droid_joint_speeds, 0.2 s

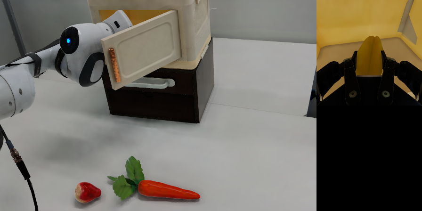R joints 25 63 -40 -48 50 172 -17, 981 71 291, 94 -3 -33, -3 -100 2, 49. Camera 59 -615 751, 67 50 -55, 52 -84 -12

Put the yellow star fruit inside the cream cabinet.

[-0.02, 0.00, 0.05, 0.02, 0.01, 0.03, -0.04, 0.14]
